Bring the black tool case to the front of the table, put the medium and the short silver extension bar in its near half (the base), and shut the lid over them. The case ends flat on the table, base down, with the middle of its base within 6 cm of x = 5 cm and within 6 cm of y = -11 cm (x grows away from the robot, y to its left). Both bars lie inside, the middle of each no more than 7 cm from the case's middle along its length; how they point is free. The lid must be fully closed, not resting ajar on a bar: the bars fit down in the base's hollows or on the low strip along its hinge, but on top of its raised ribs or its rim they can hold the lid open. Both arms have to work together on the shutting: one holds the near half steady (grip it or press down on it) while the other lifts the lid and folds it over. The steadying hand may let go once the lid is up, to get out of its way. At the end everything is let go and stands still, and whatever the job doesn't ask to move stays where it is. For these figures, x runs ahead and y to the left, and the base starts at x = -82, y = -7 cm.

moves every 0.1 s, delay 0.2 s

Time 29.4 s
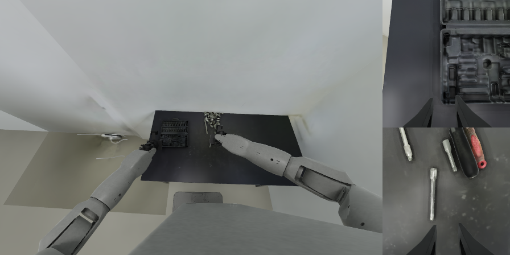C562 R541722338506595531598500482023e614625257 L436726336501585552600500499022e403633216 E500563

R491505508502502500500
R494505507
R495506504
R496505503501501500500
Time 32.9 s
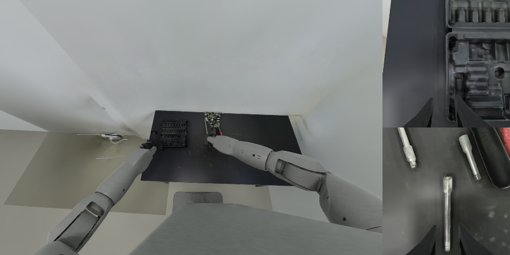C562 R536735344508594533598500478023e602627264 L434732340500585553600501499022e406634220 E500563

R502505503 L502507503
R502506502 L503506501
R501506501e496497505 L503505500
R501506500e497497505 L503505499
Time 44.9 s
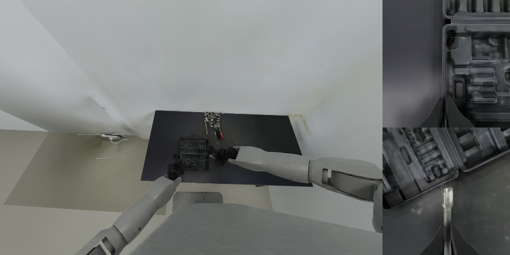C562 R540729307470595513544502590007e632612257 L476739299501585553600502495004e420640193 E500563

R503498493501492500494 L536494494
R505505479497490499494 L537494494501502498497e521505494
R504502485498490500494 L535495495501502498497e521505494
R502496497501492500494e503501492 L532495495
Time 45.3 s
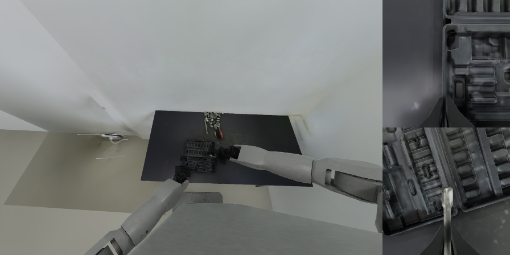C562 R540728304468594509531501595007e634612255 L487739295502585553600502493004e426642192 E500563

R502494505503495500494e503504489 L524495497
R502499496500497500494 L520495499501502498497
R504507480497495500494 L517495500
R503504487499495500494 L516495500
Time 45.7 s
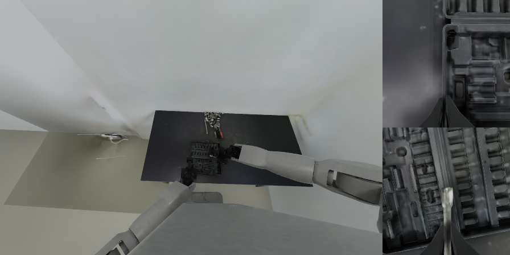C562 R540725308467594510524498597007e634612254 L495739293503585552600502492004e431643191 E500563

R502499497500497500494 L516495500
R501498499500498500494e501503492 L516495501
R501498499500497500494e500504491 L514495501
R502501492500495500494 L511496502
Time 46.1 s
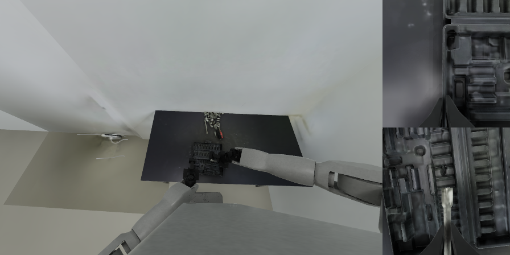C562 R541727303466594506519500598007e635612253 L499739292503585553600502492004e433644190 E500563

R504504482498492499494 L508498503
R503502488499494500494 L506498503
R502498499 L505497502
R501496505e500501497 L505497502
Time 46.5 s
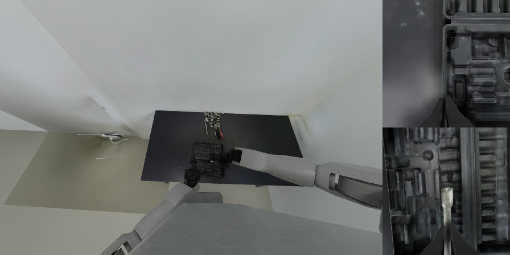C562 R541727300466594503511501599007e635613252 L501739291503585553600502492004e435644190 E500563

R501497503e500501496 L504497502
L505497503
R502503492 L505497503
R501501497 L504498502
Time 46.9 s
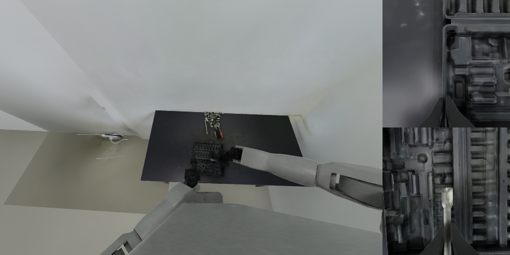C562 R541726302465594505510499599007e636612252 L501739292503585553600502492004e435644190 E500563

R501498502 L504498501
R500498503 L504498501
R500499502 L504498501
L504498501
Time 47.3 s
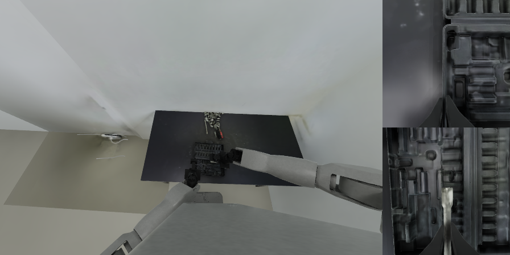C562 R541727301465594504510500599007e636613251 L501739292503585553600502491004e435644190 E500563

L504498501
R496510503500498500494 L504498501
R493522506500497500494 L504498501
R491525507 L504498501
R489520503 L504498501
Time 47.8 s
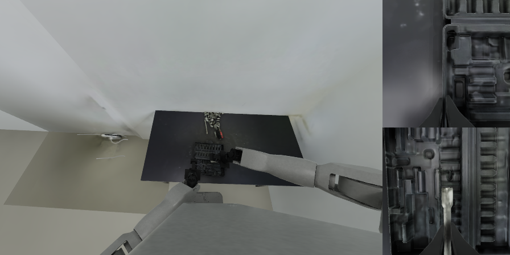C562 R542731302466594503509500600007e634614252 L501739292503585553600502491004e435644190 E500563

R493514501 L504498501
R496512499e491510494 L504498501
R499507499500500500514e495507493 L504498501
R499504496499500500510 L504498501
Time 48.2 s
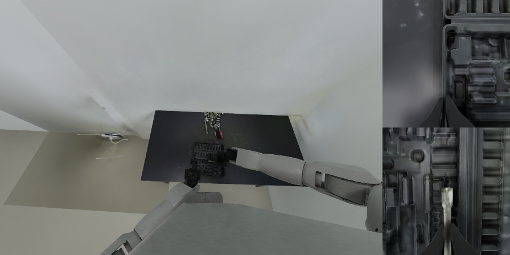C562 R539737304465594503507499600007e629618253 L501739292503585553600502491004e435644190 E500563

R499502494499499500508 L504498501
L504498501
L504498501
L504498501
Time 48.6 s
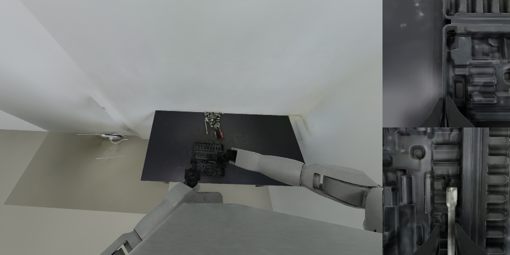C562 R539738303465594502507500600016e628619252 L501739292503585553600502491004e435644190 E500563

R499486502 L504498501
R500473504 L504498501
R502471510500505500508 L504498501
R507476520501512500508 L504498501
R507486525501516499505 L504498501
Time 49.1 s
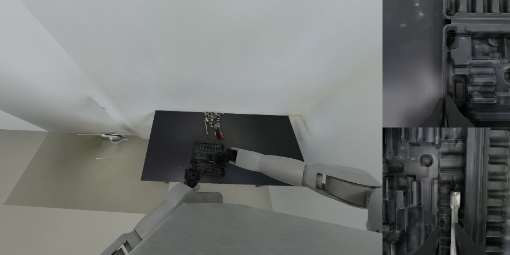C562 R538731303464593502508501600019e630618252 L501739292503585553600502491004e435644190 E500563

R508495523499518499500 L504498501
R505501520498519500500 L504498501
R503502521499519500500 L504498501
R503501522499519500500 L504498501
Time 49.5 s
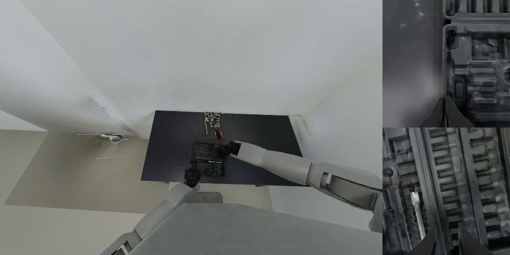C562 R541726316467594512534500594023e630618250 L501739292503585553600502491004e435644190 E500563

R503501523499519500500 L504498501
R503501524499518500500 L504498501
R502502523499518500500 L504498501
R502501523499519500500 L504498501
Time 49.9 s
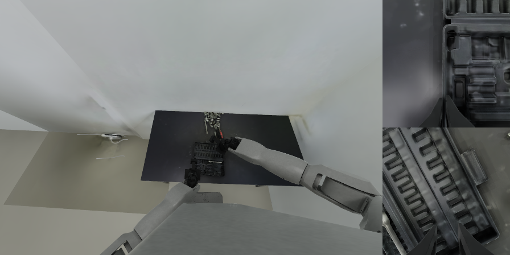C562 R543726329472594521558499581023e625623248 L501739292503585553600502491004e435644190 E500563

R502501523499519500500 L504498501
R501502522499518501500 L504498501
R501502522499519501500 L504498501
R501502523499519500500 L504498501
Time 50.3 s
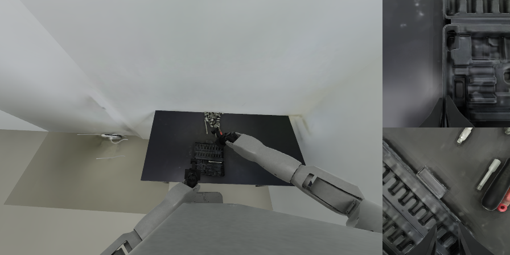C562 R545725341478593528578499562023e618628247 L501739292503585553600502491004e435644190 E500563

R499502521498517501500e478507508 L504498501
R495502511498510501500e489500510 L504498501
R498501512500509500500 L504498501
R504499519501512500500 L504498501
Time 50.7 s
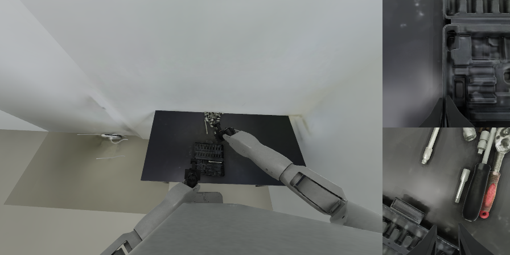C562 R546726348485594531590500544023e610632248 L501739292503585553600502491004e435644190 E500563

R503502517500512500500 L504498501
R496503506499507501500 L504498501
R494506501499505501500e495498507 L504498501
R498507501500506500500e497497507 L504498501
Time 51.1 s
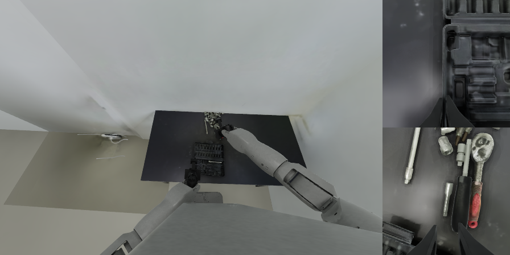C562 R548726356490594533595499530023e605633251 L501739292503585553600502491004e435644190 E500563

R503506505500506499500 L504498501
R504501511501507500500 L504497502
R501502509500506500500 L504498501
R497504505500505500500 L504498501
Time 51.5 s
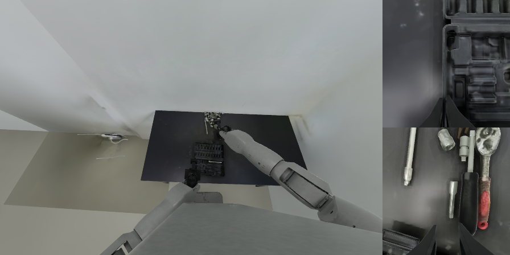C562 R548730356493594534598500521023e602634252 L501739292503585553600502491004e435644190 E500563

R497503503500504500500e496497507 L504498501
R498500502e501496506 L504498501
R502497504 L504498501
R506496505 L504498501
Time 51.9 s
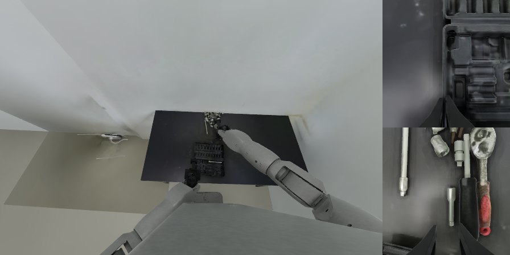C562 R545732356494594533599501517023e599634253 L501739292503585553600502491004e435644190 E500563

R505498503 L504498501
R504499501 L504498501
R503499501 L504498501
R502498501 L504498501
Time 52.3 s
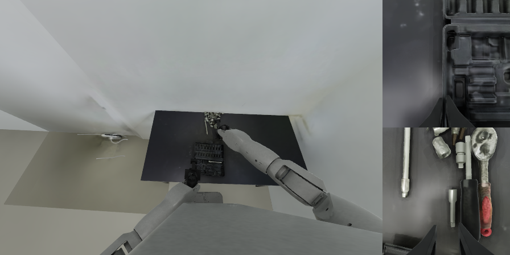C562 R546731357494594534599500516023e600634254 L501739292503585553600502491004e435644190 E500563

L504498501
L504498501
L504497502
L504498501
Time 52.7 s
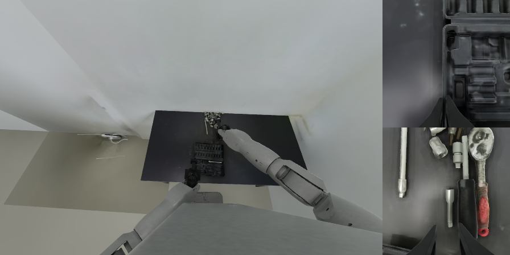C562 R547731358495594534599500516023e600634254 L501739292503585553600502491004e435644190 E500563

R499501501500500500495 L504498501
R499504502500500500495 L504498501
R498506504 L504498501
R495507503500499501500 L504498501
R492504501 L504498501
R495503501e499496508 L504497502
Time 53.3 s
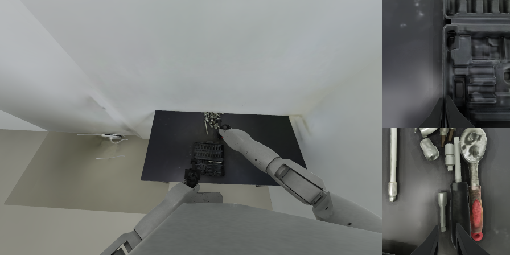C562 R549733359496594534599499516018e599633255 L501739292503585553600502491004e435644190 E500563

R497504503e498495509 L504498501
R499504505 L504498501
R501504507500500500500 L504498501
R498503503 L504497502
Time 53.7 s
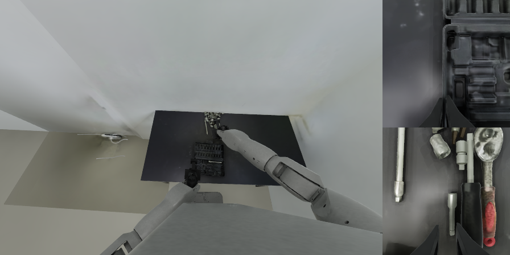C562 R547735360495594534599499517018e598633257 L501739292503585553600502491004e435644190 E500563

R495504501 L504498501
R494506499 L504498501
R495507499 L504498501
R496507499 L504498501
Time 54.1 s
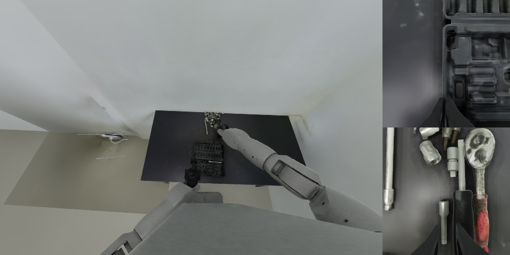C562 R548737361495594534599499517018e596632259 L501739292503585553600502491004e435644190 E500563

R498507499 L504498501
R500507499 L504498501
R500506499 L504498501
R499505500 L504498502
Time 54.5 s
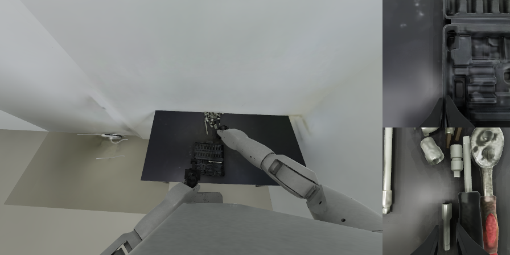C562 R548740361495594534599499517018e594632260 L501739292503585553600502491004e435644190 E500563

R498504500 L504498501
R497503500 L504498501
R497502499 L504498501
R497503499 L504498502
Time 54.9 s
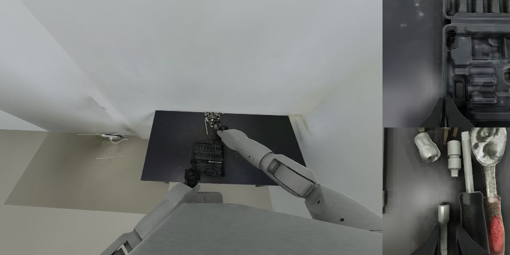C562 R548742361495594534599499517018e593633260 L501739292503585553600502491004e435644190 E500563

R497503499 L504498501
R497503499 L504498501
R500500500 L504498501
R500500500 L504498501
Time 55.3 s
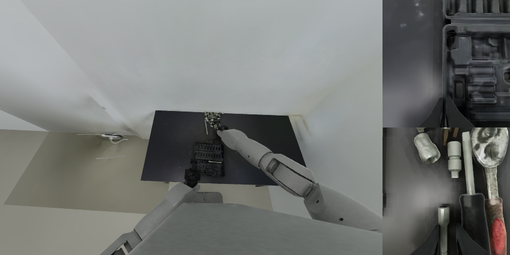C562 R548742362495594534599499517018e592632261 L501739292503585553600502491004e435644190 E500563

L504498501
R498501499 L504498501
R498501497 L504498501
R498501496 L504498501
R498500496500500500483 L504498501
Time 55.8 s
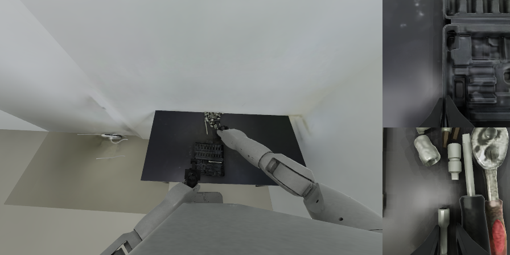C562 R548742362495594534599499517018e592632261 L501739292503585553600502491004e435644190 E500563

R498500497500500500483 L504498501
R498501497500500500492 L504498502
R498501497500500500492 L504498501
R499501497500500500492 L504498501
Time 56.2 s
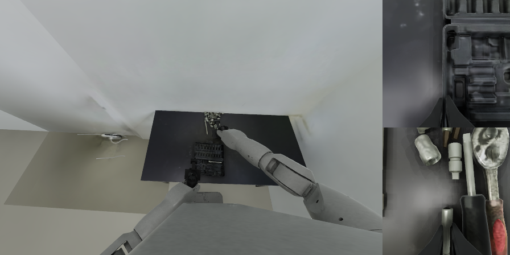C562 R548742362495594534599499517009e592632261 L501739292503585553600502491004e435644190 E500563

R498486497 L504498501
R497470497 L504498501
R498460490500492501492 L504498501
R503458483500485501492 L504498501
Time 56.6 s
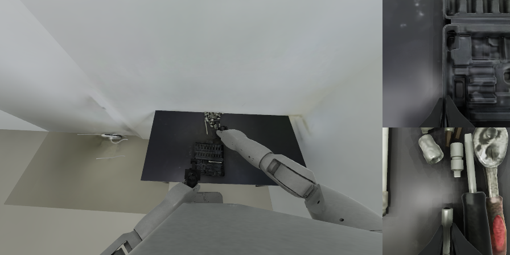C562 R547739361496594534599499517009e595632259 L501739292503585553600502491004e435644190 E500563

R507474474500482500492 L504498501
R508491469500482499492 L504498501
R504501464500482498492 L504498501
R498499465500482499492 L504498501
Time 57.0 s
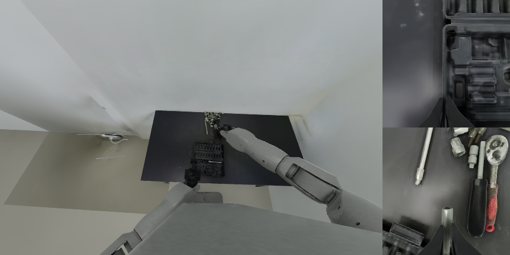C562 R546727353487594533593500536009e610629255 L501739292503585553600502491004e435644190 E500563

R497495468500482501492e528481502 L504497502
R499495470500482500492e527479504 L504498501
R504492476502482500492 L504498501
R503490479503483500492 L504498501
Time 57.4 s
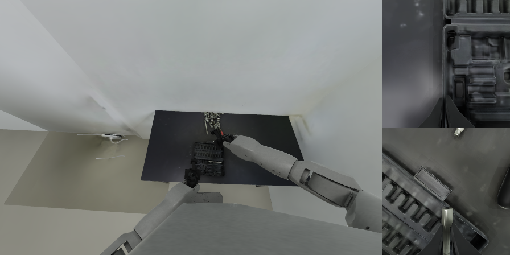C562 R543730332479595524578502563009e621623253 L501739292503585553600502491004e435644190 E500563

R499493473501483500492 L504497502
R497496469500482500492 L504498501
R496496469500482501492 L504498501
R497494472501482501492 L504498501
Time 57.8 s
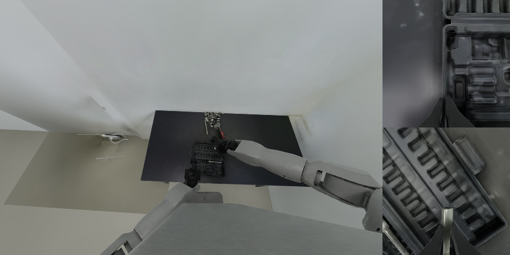C562 R543729320473594519559500581009e629617253 L501739292503585553600502491004e435644190 E500563

R499494474501482500492 L504498501
R499494474501482500492 L504498501
R497495475501484500492 L504497502
R497495479501487500492e506498493 L504497502
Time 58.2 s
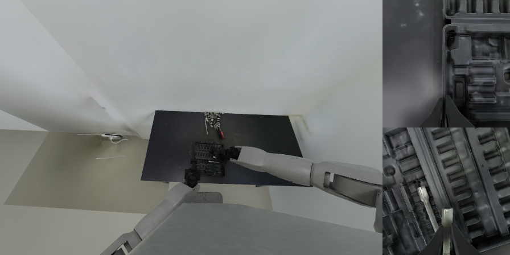C562 R542729307469594512539501592009e633614253 L501739292503585553600502491004e435644190 E500563

R497495484501489501492e505501489 L504498501
R498497490500494501492 L504498501
R500501485498495500492 L504498501
R500500487500495500492 L504498501
